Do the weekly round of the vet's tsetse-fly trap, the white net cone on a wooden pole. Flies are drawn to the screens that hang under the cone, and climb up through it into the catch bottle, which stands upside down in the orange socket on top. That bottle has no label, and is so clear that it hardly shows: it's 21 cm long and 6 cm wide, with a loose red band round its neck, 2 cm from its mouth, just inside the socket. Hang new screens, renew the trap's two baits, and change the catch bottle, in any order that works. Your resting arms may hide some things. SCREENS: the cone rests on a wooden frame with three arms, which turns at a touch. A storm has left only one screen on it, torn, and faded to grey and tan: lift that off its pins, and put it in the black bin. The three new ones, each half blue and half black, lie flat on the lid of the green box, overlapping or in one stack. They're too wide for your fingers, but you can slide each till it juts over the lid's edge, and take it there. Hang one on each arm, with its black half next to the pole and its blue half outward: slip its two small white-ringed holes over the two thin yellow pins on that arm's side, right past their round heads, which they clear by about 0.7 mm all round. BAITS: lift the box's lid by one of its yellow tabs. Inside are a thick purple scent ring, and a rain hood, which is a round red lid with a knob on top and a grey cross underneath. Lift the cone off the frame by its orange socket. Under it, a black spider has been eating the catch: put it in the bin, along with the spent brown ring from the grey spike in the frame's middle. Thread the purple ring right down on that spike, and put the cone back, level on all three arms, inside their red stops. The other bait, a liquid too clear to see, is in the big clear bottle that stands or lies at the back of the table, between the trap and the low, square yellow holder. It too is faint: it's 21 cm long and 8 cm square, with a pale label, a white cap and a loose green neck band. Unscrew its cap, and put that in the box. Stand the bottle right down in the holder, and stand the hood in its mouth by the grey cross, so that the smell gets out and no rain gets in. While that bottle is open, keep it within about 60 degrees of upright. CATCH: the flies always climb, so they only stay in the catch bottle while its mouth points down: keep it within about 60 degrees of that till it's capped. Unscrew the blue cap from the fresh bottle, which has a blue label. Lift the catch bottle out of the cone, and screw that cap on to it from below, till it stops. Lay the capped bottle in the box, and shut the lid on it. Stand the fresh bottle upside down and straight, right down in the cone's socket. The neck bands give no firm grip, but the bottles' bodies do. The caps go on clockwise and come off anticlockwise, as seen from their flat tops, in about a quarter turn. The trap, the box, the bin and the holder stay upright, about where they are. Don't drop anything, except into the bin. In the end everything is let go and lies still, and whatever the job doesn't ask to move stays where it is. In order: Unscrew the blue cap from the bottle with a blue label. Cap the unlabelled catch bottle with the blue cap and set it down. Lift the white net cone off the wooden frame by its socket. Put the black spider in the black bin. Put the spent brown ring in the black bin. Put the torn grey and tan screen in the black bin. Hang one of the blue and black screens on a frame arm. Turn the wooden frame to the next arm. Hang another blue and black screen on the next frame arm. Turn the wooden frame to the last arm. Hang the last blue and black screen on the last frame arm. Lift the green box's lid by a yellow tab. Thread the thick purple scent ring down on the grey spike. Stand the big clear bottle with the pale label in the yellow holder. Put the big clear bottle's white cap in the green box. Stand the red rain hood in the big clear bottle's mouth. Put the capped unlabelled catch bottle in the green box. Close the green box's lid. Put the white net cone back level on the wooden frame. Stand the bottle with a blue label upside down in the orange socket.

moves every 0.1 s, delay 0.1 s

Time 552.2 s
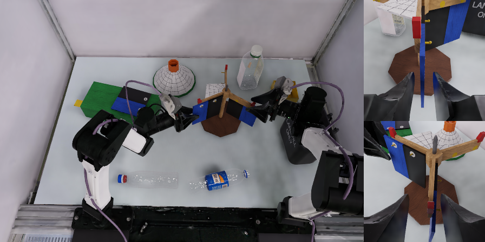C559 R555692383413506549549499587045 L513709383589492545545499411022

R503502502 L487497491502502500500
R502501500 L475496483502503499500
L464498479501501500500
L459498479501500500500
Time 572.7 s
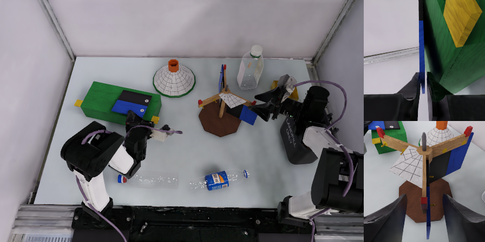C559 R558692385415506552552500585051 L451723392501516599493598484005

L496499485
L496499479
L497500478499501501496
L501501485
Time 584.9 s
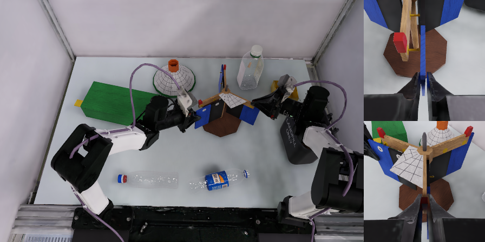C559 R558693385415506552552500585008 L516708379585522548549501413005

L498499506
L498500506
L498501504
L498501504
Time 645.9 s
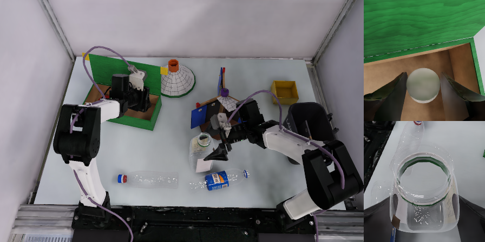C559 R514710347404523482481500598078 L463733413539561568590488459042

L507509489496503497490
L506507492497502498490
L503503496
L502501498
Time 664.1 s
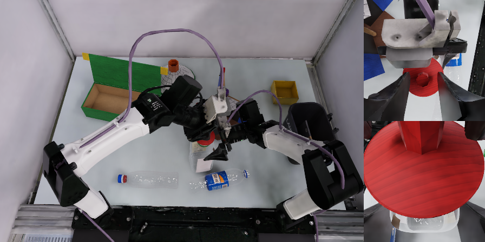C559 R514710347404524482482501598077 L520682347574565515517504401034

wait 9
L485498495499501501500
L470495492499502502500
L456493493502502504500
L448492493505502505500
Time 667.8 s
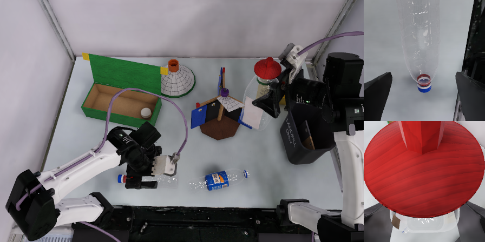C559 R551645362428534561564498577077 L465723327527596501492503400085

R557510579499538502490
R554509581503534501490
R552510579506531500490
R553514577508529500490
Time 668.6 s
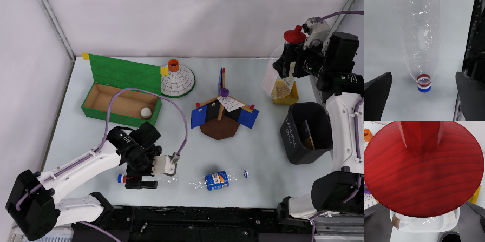C559 R578658403468535588594504533077 L465723327527596501492503400085

R558530565514525498490
R560533562515525497490
R560539553513524497490
R559542547512523497490
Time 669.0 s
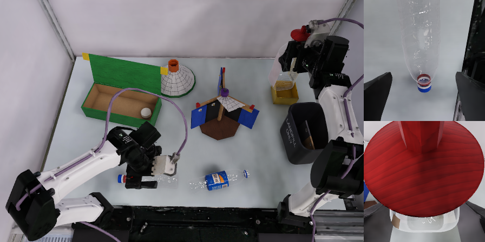C559 R591672421483530594599503517077 L465723327527596501492503400085

R549538533510519497490
R539533523509516497490
R526527512507512498490
R518524507506510498490
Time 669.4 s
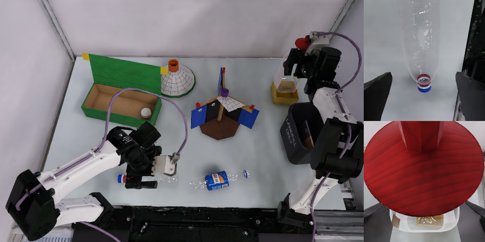C559 R602690430495529596600503505077 L465723327527596501492503400085

R515515505505508498490
R514507504504508498490
R514499504504508498490
R514496503504508498490
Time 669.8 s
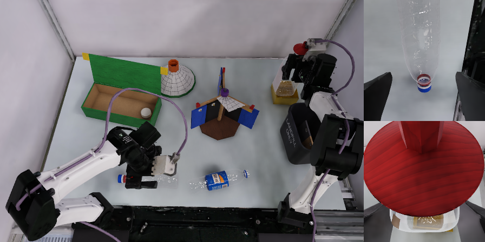C559 R603695430496528596600503504077 L465723327527596501492503400085

R514497502504508498490
R513498502503507498490
R512499501503507498490
R509500501501505499490
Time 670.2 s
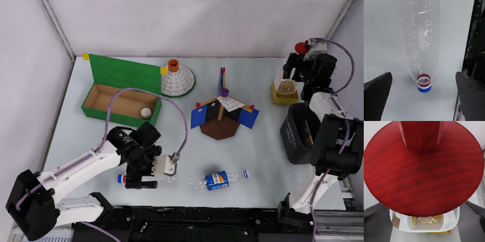C559 R604694431499525597600502501077 L465723327527596501492503400085

R507501500501503499490
R503501500
R501502500
R499502500
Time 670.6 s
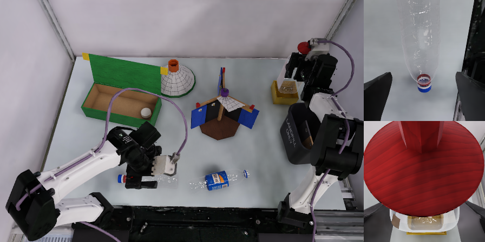C559 R606694431503523597600500497077 L465723327527596501492503400085

R498503500
R498502500
R498502500
R498501500
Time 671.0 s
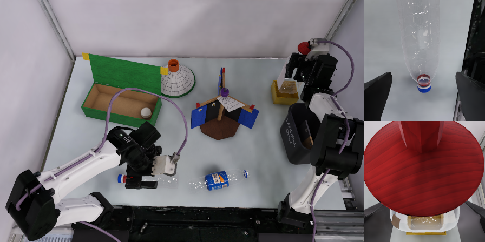C559 R607694431503524597600500496077 L465723327527596501492503400085

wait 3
R500504499
R501508499501500500490
R501512499
R502514500
R502513502
R502511502503500499490
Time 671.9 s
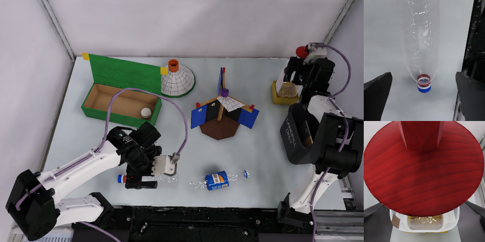C559 R606699431503525597600501496077 L465723327527596501492503400085

R502513502503500499490
R502516501
R500520501
R500521500500500500490
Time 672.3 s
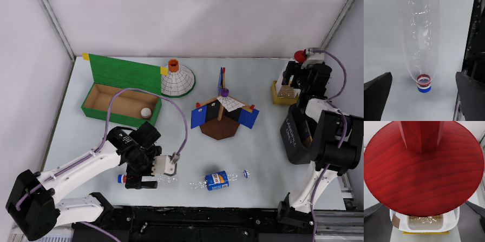C559 R607705431503524597600501496077 L465723327527596501492503400085

R500514500
R500506500
R500503499
R500503499
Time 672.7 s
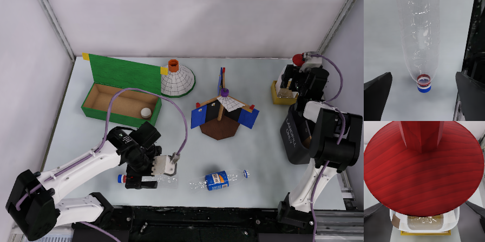C559 R607709431504524597600500496077 L465723327527596501492503400085

R500503499
R500503499
R500503499
R500503499
R500503499
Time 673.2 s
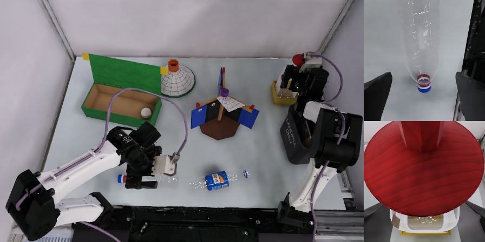C559 R607709431504524597600500496077 L465723327527596501492503400085

R500503499
R500503499
R500503499
R500503499
R500503499
R500503500
R500502500499500500514 L509512506502497498500
R500502500499500500514 L518524512503494496500
R500502499499500500514 L520534510503495497500
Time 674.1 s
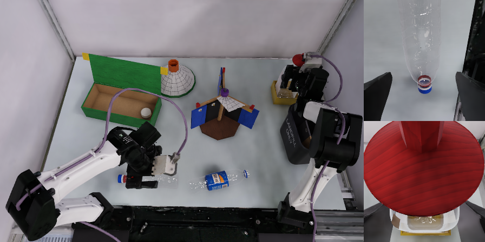C559 R607709431504524597600500496083 L465725327528596501493503400085

L519536508502496498500
R500498499 L514533503502498499500
R500497500 L509530501501499501500
R499492490499500500500 L506519501
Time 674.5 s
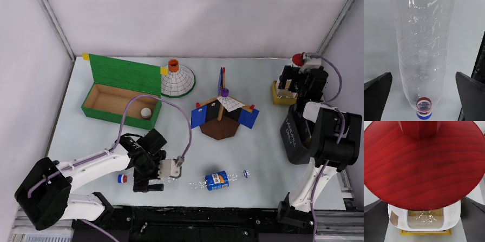C559 R607710431503524597600501496090 L469736327528596500497501400085

R498487481498499500500 L505509503
R498479472 L504502505503499500500
R498465468 L502500503
R498455470503499499500 L501501502
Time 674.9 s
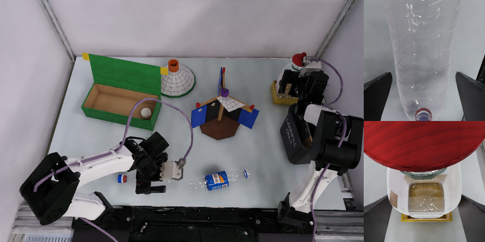C559 R607711425503530595600502496090 L470740327528596500497501400085

R497455470504499499500
R497461473503499499500
R497468474503499499500 L498501501
R498479483 L498501501501500501460
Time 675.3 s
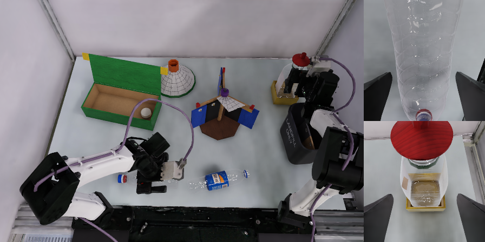C559 R606699417504525597600502495090 L470740328528596501497502400085

R498487490 L499500500500500500460
R498493496 L499500500500500500460
R498495497 L500500499500500500460
R498494497 L500500499500500500460
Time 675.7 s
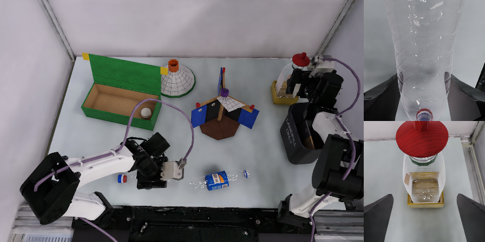C559 R606696414504525597600502495090 L470740328527596502497503400054

R499493498 L500500499500500500460
R486493483495495499500
R474494469490490500500
R462483451489486500500
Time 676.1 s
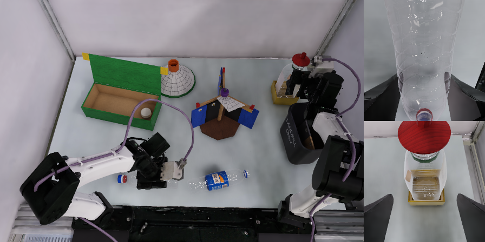C559 R605696412502527596600501497090 L470740328527596502497503400054

R455475441490484500500
R450477433490483500500
R447483429489482500500
R449494425487482501500
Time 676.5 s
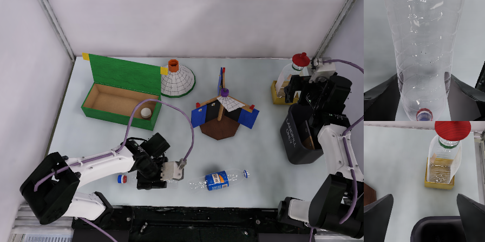C559 R594683395491530595600499510090 L470740328527596502497503400054

R452502423486482501500
R456507424487483501500
R459507426489484501500
R467508441492487501500
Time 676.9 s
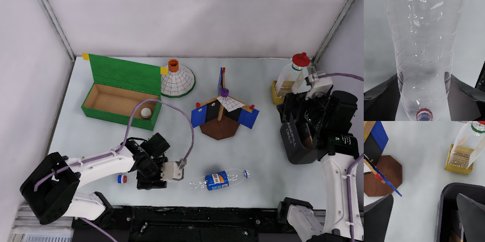C559 R581676372477534591597498525090 L470740328527596502498503400054

R474509455493489501500
R483513475493493501500
R489514489492495501500
R493514497493497502500
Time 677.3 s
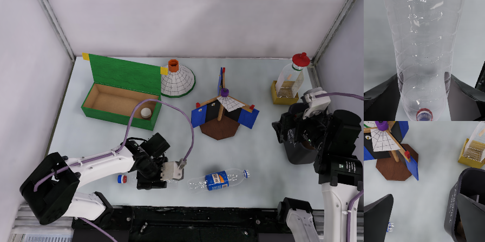C559 R574674358470534589594497533090 L470740328527596502498503400054

R496510500495498501500
R496508501496498501500
R496507502496498501500
R497506502497498501500
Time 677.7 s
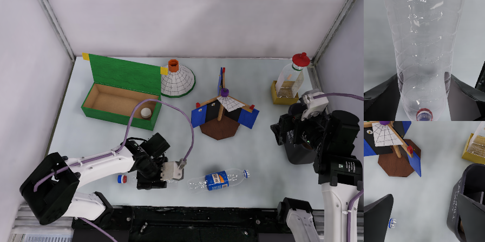C559 R574675357469536588594499534090 L470740328527596502498503400054

R497504501
R499501500
hold
hold
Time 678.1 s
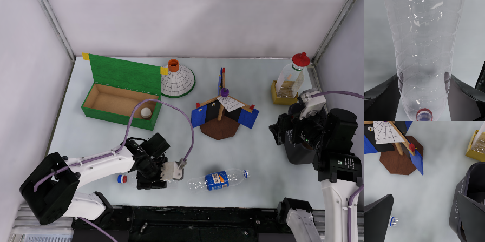C559 R573677357467538586594501535090 L470740328527596502498503400054

hold
hold
hold
L496487497498500502490
L492473493496500503490
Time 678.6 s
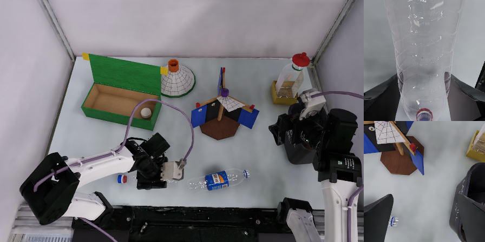C559 R573677357467538586593501536090 L470740328527596502498503400054

L496462497498500501490
L504455505501500498490
L505468504
L501482501
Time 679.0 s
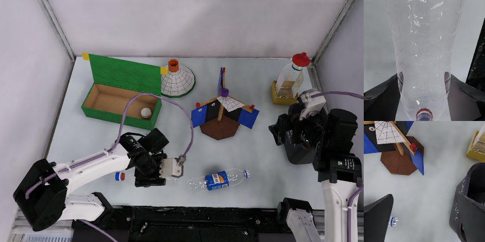C559 R573677357467538586593500536090 L470731328528596503498504400054

L499486509497486502490
L500481522496471503490
L505473540497458501490
L505470552498450501490
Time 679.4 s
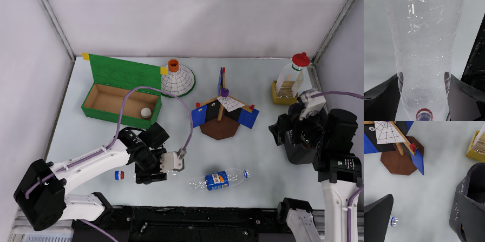C559 R573677357467538586593500536090 L471726331526596504510502401054

L502471555498448501490
L499472556498447501490
L493475555498447501490
L488477555497447501490
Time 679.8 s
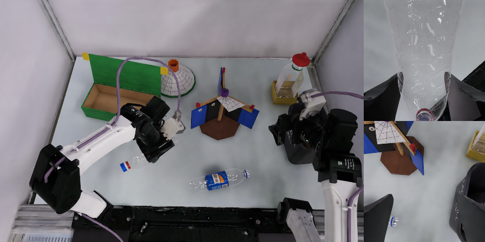C559 R573677357467538586593500536090 L474718348522596516556501417054

L483479554497447501490
L479481554498446501490
L474483552498446501490
L471485550498446501490
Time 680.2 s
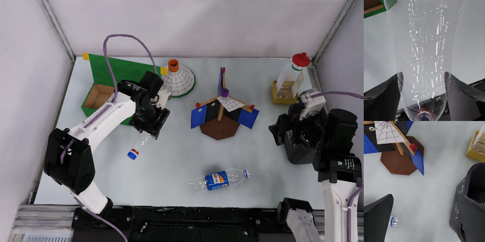C559 R573677357467538586593500536090 L472712366513597523590499455054

L467487549498446501490
L464490548498446501490
L460493544499446501490
L457494542499446501490
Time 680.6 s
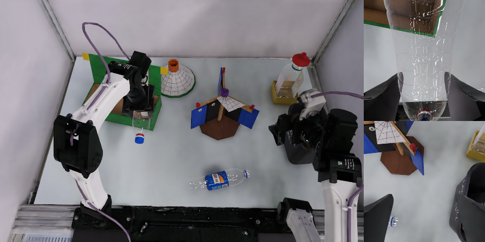C559 R573677357467538586593500536090 L464708384501597525600498506054

L456496538499447502490
L456497538499448502490
L456501534499448502490
L455504530499448501490
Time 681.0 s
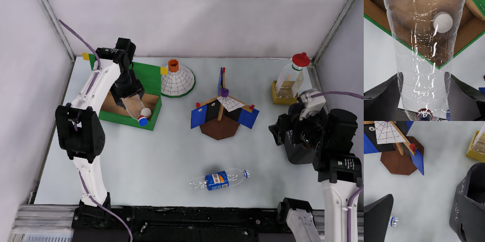C559 R573677357467538586593500536090 L452707398490597522585497553054

L454506529501448501490
L454507531503449501490
L458511532505455502490
L461515532505461502490
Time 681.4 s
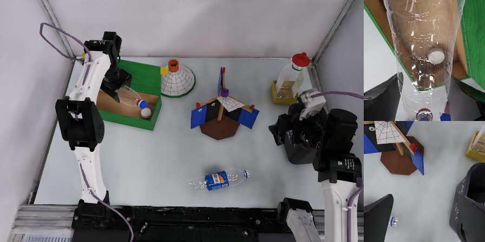C559 R573677357467538586593500536090 L440709410482597517550495586054

L471523517501474502490
L480528505498484503490
L486521499498491503490
L490514499499495503490
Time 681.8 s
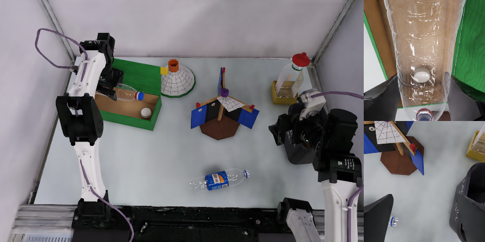C559 R573677357467538586593500536090 L433716414478597511527495596054

L490504503501497503490
L490501504502497503490
L490501502501498503490
L490501501500498503490
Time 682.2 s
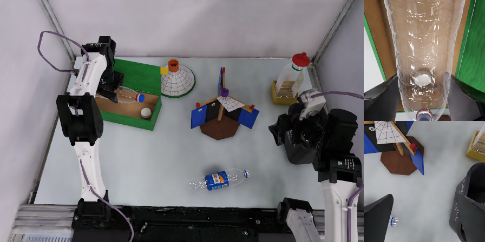C559 R573677357467538586593500536090 L433718414478597510525495597053

L491500501500498503490
L492499501
L495499501
hold
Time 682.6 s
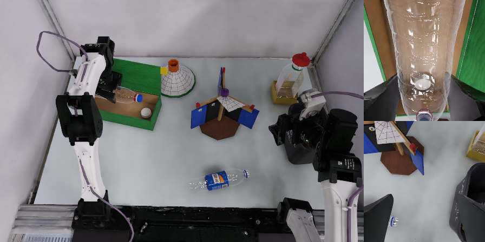C559 R573677357467538586593500536090 L431718414476596510524496597053

hold
hold
hold
hold
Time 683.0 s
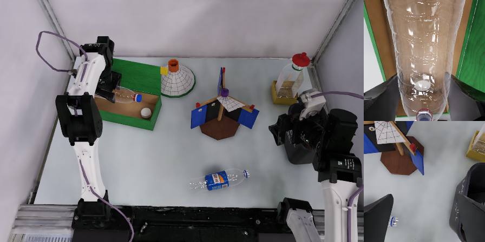C559 R573677357467538586593500536090 L430718414475596511524495597053

hold
L501502498
L501503498
L501502499
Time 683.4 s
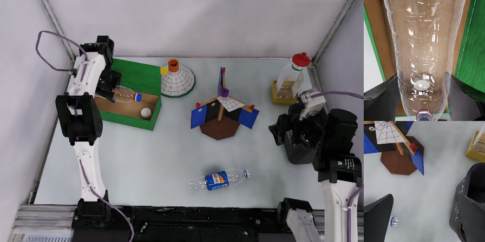C559 R573677357467538586593500536090 L430718415475596511524495597053

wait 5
L498507504502501500490
L495514508503501499490
L495523508503501499490
L496528507503501499490
L498531506502502499490
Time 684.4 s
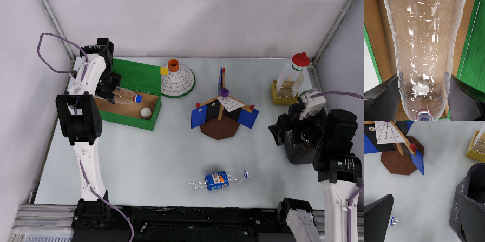C559 R573677357467538586593500536090 L429722415475596511523495597053

L500531506503502499490
L501531505503502499490
L501532503501502499490
L501527502
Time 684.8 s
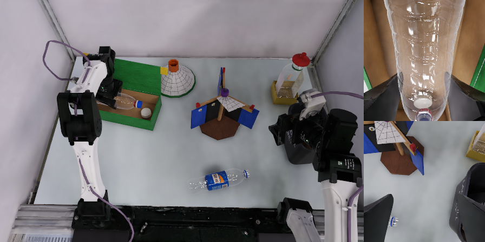C559 R573677357467538586593500536090 L429731415475596510523496597053

L501523502501502499490
L501516501
L501510501
L501506502
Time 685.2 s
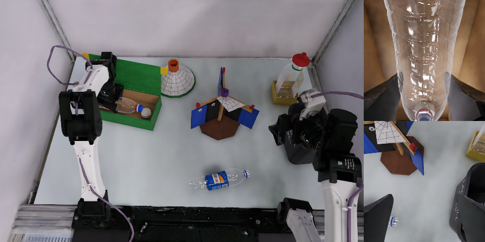C559 R573677357467538586593500536090 L429737415475596510523496597053

L501505500
L501505499
L501505499
L501504499
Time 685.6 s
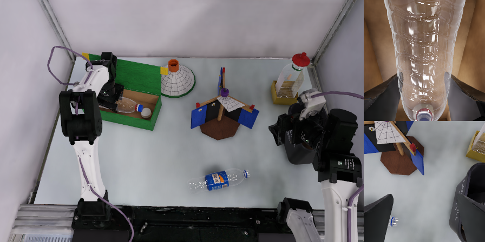C559 R573677357467538586593500536090 L429737415475596510523495597053

hold
hold
hold
hold
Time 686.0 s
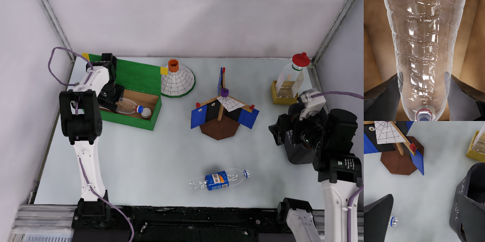C559 R573677357467538586593500536090 L429738415476596511524495597053

hold
hold
hold
L500499500500500500515
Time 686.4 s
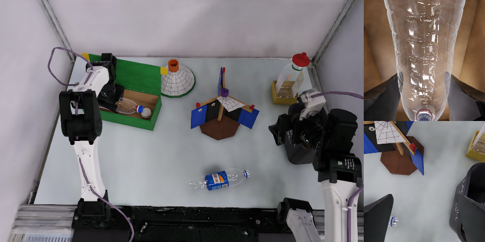C559 R573677357467538586593500536090 L429738415476597511524495597053

L499499500500500500515
L500499500500500500514
hold
hold
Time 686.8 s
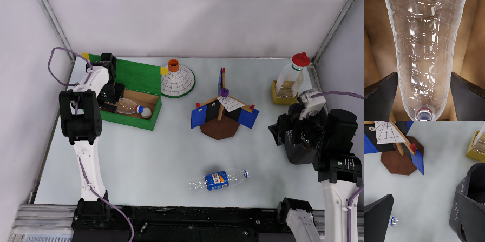C559 R573677357467538586593500536090 L429738415476597511524495597067

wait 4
L500488494497500500500
L500476488495500500500
L500462489495500500500
L500451493
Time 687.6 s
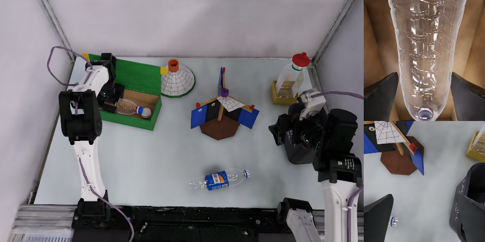C559 R573677357467538586593500536090 L429737413476597508524498597067

L501445496
L501444496500500500500
L501448499502500500500
L501453502503500500500
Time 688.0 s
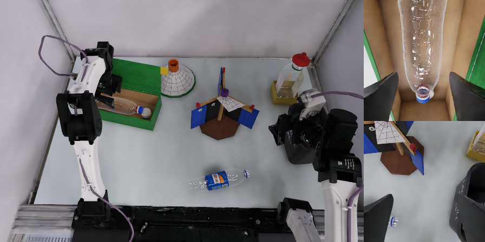C559 R573677357467538586593500536090 L429723414476597508524498597067

L501468500
L501481498
L515484498501514496500
L528477503505528491500
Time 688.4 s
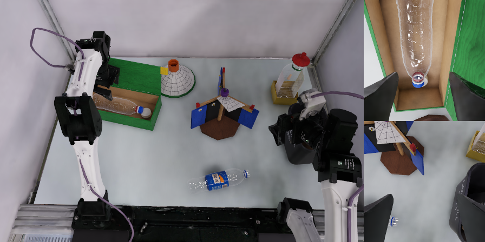C559 R573677357467538586593500536090 L429713415477596512525494597067

L536462508511539490500
L539447513517544489500
L542436515523547490500
L543430514527550491500
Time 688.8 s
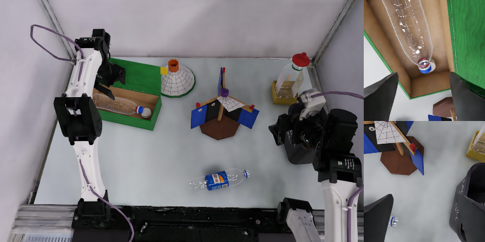C559 R573677357467538586593500536090 L436709415491598519552489585067

L541435512528551494500
L540440512528552496500
L538447512529552499495
L537452510530553501495
